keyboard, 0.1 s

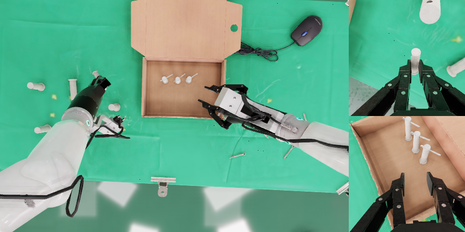R 76 796 27, -62 73 30, 44 0 90, 36. L -232 813 71, -7 91 42, -82 18 -54, 13. Camera 871, -1 100 -4, 100 1 0

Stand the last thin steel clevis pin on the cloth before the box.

R> d21 r5 s9 i1 q6 l4 x2 L> d5 r8 s5 k1 q2 l4 x13
